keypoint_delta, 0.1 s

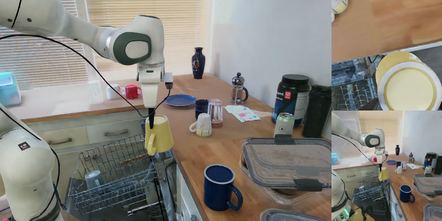R -56 335 724, -2 100 6, 1 6 -100, 78. Camera 494, -1 38 92, 100 3 0

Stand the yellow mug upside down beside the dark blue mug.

R556492477498503454492496536
